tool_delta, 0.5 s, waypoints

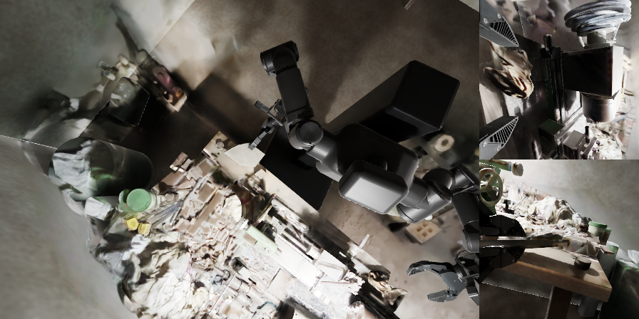R 64 1137 225, -64 23 -74, -3 95 32, 15. L 678 944 -367, -63 60 -50, -63 -1 78, 108. Camera 1176, 1 99 14, 100 -1 0

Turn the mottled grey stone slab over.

R496510509515502518485
